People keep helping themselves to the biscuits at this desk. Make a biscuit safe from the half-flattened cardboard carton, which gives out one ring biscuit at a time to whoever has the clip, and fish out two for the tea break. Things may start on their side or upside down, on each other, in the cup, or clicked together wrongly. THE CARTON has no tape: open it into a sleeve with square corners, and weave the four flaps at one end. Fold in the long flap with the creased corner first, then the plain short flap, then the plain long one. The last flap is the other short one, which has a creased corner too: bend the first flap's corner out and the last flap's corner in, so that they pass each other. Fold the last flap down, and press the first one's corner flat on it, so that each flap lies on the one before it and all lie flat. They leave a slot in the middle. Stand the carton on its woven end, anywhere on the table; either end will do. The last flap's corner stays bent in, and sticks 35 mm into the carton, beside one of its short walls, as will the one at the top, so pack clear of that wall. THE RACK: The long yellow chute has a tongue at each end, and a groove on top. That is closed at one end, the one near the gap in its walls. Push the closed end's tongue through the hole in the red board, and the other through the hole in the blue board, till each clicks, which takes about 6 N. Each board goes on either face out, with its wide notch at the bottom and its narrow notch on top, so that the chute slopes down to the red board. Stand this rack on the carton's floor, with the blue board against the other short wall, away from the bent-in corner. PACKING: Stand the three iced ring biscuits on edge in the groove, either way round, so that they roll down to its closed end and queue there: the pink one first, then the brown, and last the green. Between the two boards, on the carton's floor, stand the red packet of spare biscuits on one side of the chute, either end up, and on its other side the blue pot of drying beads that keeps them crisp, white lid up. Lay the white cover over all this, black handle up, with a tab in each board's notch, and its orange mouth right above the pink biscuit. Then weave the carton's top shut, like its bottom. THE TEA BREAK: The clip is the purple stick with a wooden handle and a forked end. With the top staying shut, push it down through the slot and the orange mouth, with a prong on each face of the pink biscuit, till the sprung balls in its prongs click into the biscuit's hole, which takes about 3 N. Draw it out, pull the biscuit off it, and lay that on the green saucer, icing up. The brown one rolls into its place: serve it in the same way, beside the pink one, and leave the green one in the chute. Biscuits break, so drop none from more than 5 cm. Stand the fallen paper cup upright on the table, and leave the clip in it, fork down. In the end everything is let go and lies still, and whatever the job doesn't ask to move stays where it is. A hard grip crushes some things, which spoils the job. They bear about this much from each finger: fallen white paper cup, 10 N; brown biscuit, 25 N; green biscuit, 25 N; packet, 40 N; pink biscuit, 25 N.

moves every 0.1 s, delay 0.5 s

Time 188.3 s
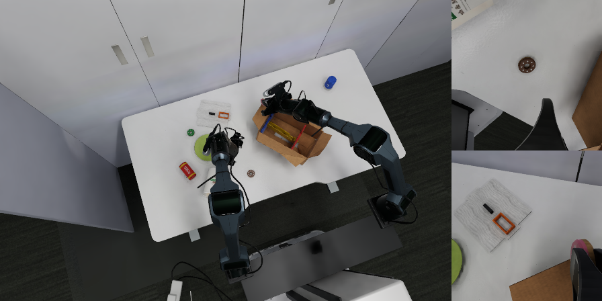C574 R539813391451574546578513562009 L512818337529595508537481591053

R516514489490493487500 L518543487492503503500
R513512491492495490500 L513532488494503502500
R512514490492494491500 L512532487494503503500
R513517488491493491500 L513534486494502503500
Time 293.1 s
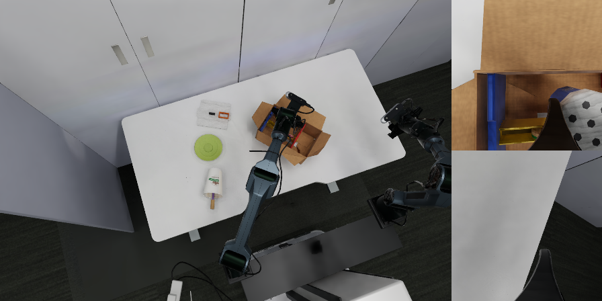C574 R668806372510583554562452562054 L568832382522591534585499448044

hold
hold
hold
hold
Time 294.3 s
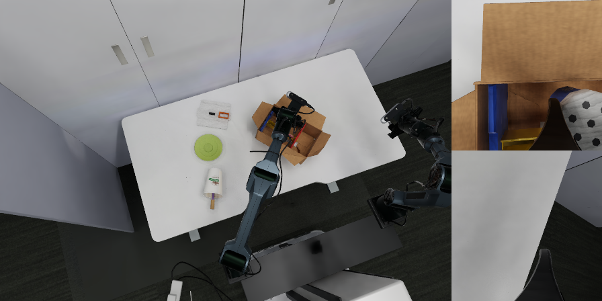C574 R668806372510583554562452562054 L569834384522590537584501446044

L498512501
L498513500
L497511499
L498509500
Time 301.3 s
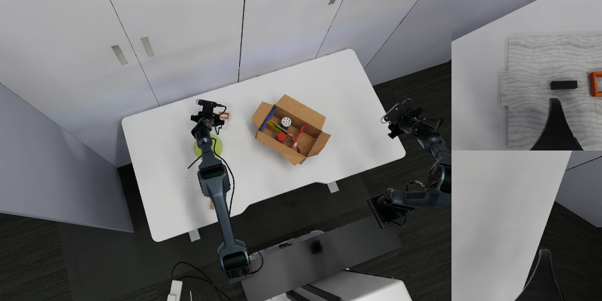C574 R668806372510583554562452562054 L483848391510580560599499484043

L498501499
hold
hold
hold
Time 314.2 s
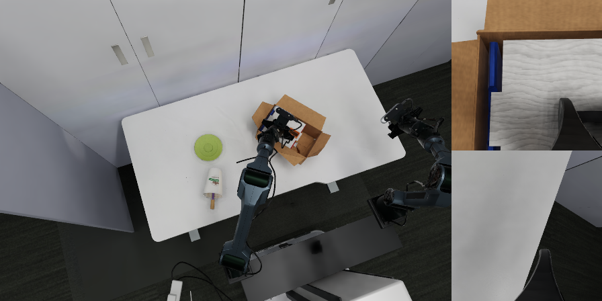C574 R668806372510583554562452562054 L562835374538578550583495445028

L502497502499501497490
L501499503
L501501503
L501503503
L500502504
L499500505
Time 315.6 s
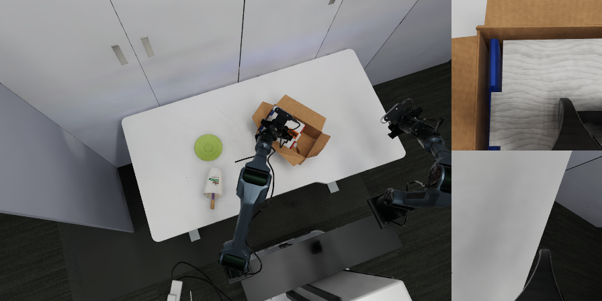C574 R668806372510583554562452562054 L561837375540578548582493443028

L500502503502499502490
L500501503
L500502502
L500501502
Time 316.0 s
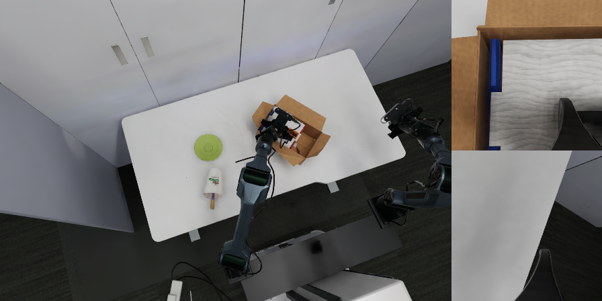C574 R668806372510583554562452562054 L561837375538578550582496443028

L500501502
L500501502
L500501502
hold
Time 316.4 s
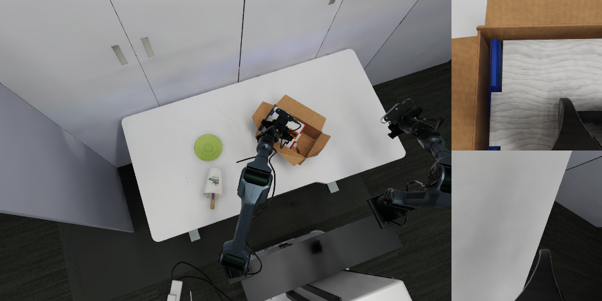C574 R668806372510583554562452562054 L561838375537578550582497443028

hold
hold
L500500500500500500514
L500500500500500500512
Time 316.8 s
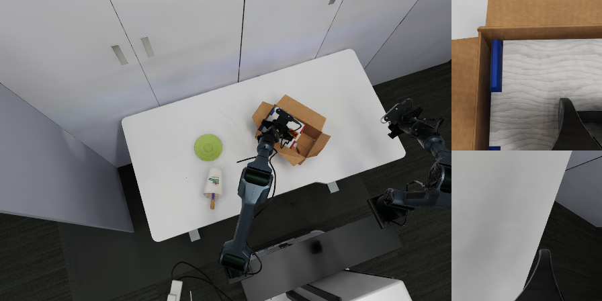C574 R668806372510583554562452562054 L562838375536578551583499444028

L500500500500500500510
hold
hold
hold
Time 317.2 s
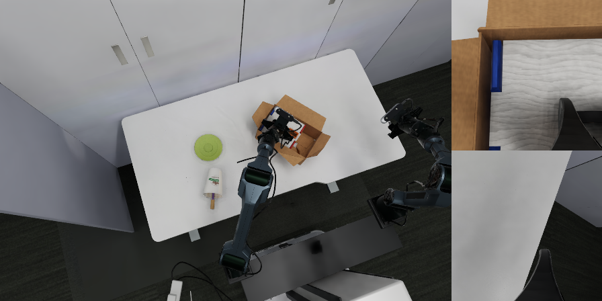C574 R668806372510583554562452562054 L562838375536578552583499444028

hold
hold
hold
hold
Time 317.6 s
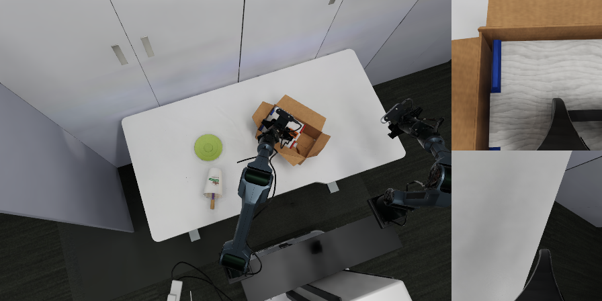C574 R668806372510583554562452562054 L561838375536578552583499444038

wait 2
R492505498498504506500 L495488493
R484510496496507511500 L490475486
R483511496496507512500 L489473487
R481511495495508513495 L490465490501499499481
R480511495495508513495 L491462490501499498481
R479511494494508513500 L491458488500500499490
R478511494494509514500 L484463482499499501493
R476511494493510515500 L477469477499497503494
R478510495494509513500 L475477477499496504500
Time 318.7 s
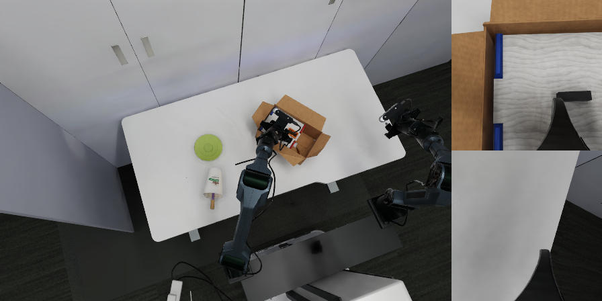C574 R665808371506585552570459559053 L559833372536578551582500443034

R478509495494509513493 L472486475499495505485
R479507495494509512493 L469490473500494506485
R478507495493509513500 L466493472501494507500
R483505496495506510500 L475494482502495505500
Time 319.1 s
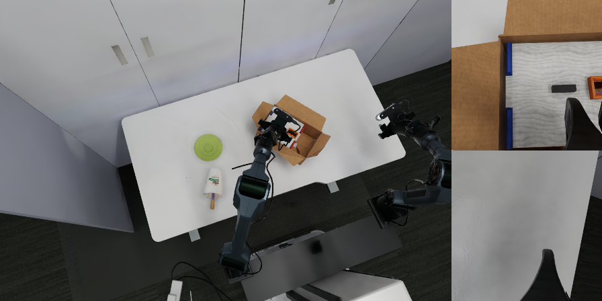C574 R660812369499589546580473554050 L555820368535578553583501444016

R481505496495506510500 L476495481504496505500
R478505496494507511500 L475496477505496504500
R477506495493508512500 L474497475505496504500
R473506493491510514487 L478508481506498503500
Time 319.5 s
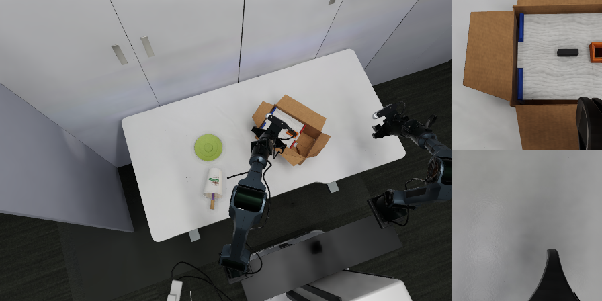C574 R653815367492591540588488546043 L545816356526581553585506448000

R469507492490512516487 L482519488508500501500
R469506492490512515493 L494530494508503496500
R471504492490511514500 L506536497507506491500
R474503493491509513500 L515540497505509488500
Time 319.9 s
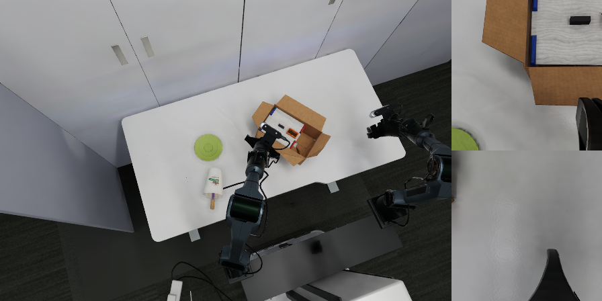C574 R649817366486592536592498540043 L539815349520581555586512451000

R474502494491509513500 L521537492502509486500
R473502493491510513500 L524533487500509484500
R475501494491509512500 L522526485499507485500
R472501493490510513500 L514515490499504490500
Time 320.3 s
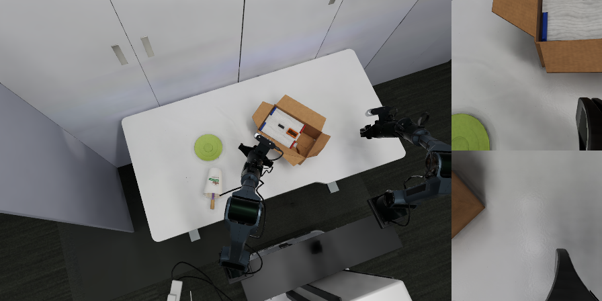C574 R641820363477593529595515527031 L533822345519577561586517452000

R469501492488511514500 L506506495500501495500
R465500491487512515500 L502501499
R464499490486513516500
R464498490485513516500
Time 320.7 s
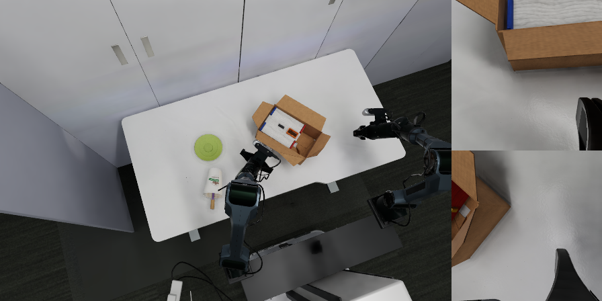C574 R633821360468592522595530512031 L540836341538571559582504442000

R464497490485513515500 L499501499
R474497493489509511500
R476496494490508510500
R477495495491507510500
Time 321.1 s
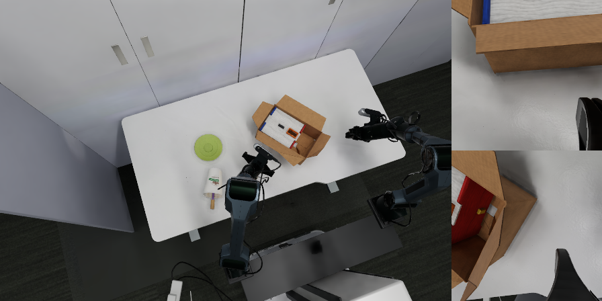C574 R624822357458590515590543494031 L542837340541570559581502441000

R476495495491507510500
R481495496493504508500
R484496496494503507500
R485496497494503506500
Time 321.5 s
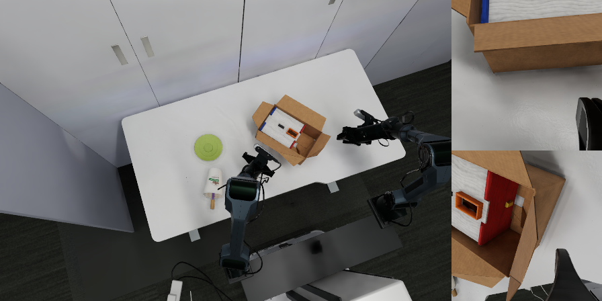C574 R617823355450586509583551477031 L542837340542570558581501441000

R484495496494504506500
R484495496494504506500
R485495497495503506500
R485495496495503506500
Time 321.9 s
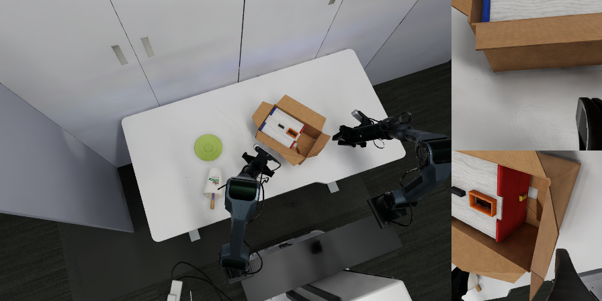C574 R612822354445583507578554467031 L542837340541570559581501442000

R487496497496502506500
R490496498497501505500
R492496498498500503500
R494496498499499503500
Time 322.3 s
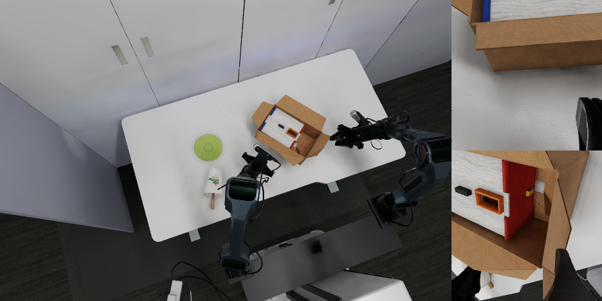C574 R609822353442581505573555460031 L542837340541570559581501442000

R494496498
R494496499
R495497499
R497498500
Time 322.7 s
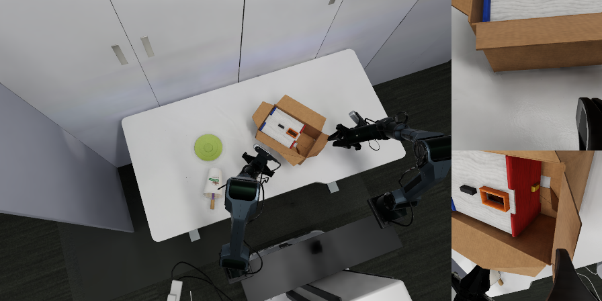C574 R607822352440580504571556456031 L542837340541570559581501442000

hold
hold
hold
hold
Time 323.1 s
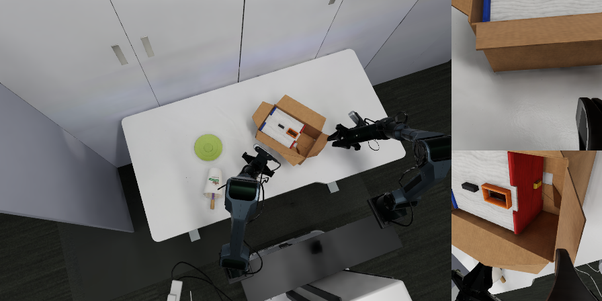C574 R606821352438579503570556456031 L542837340541570559581501442000

R495508500
R491513501
R490516501
R494513503
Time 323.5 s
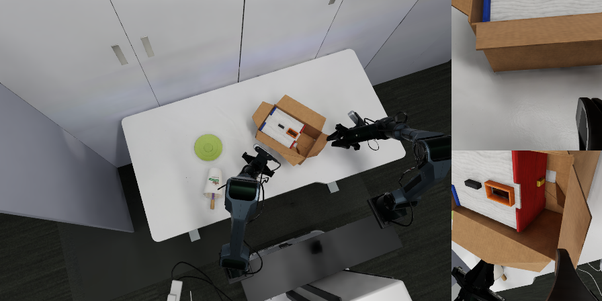C574 R606821352438578503570557456031 L542837340541570559581501442000

R496511503501501498500
R497510503
R497509503
R498507503
R498507503
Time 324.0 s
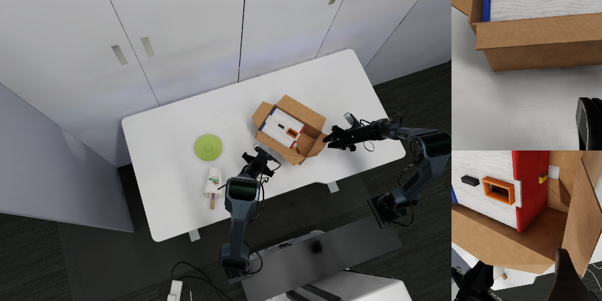C574 R602824351437577501569558456031 L542837340541570559581501442000

R498508503
R498509503
R499507503
R501505503501501498469
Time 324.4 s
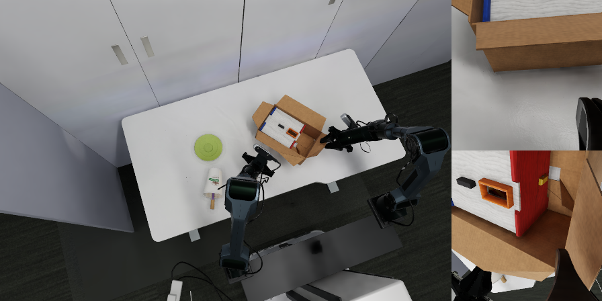C574 R600827351437577501569557456031 L542837340541570559581501442000

R502503502501501498469
R503502502500501498484
R502502502
R502501502
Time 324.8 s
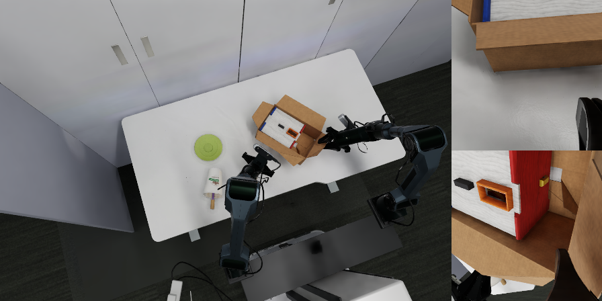C574 R599829351437577501569557456031 L542837340541570559581501442000

R502501502
R502501502
R502501502
R502501502
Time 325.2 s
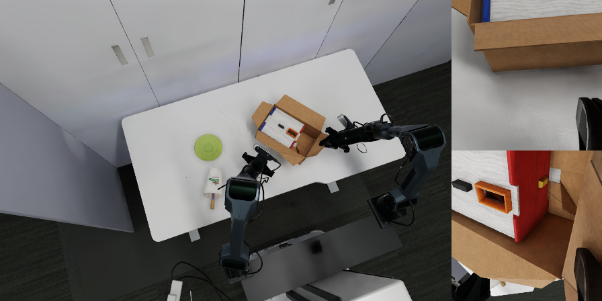C574 R599830351437578502569557456003 L542837340541570559581501442000

R502501502
R502501501
hold
hold
L504506504499501500500
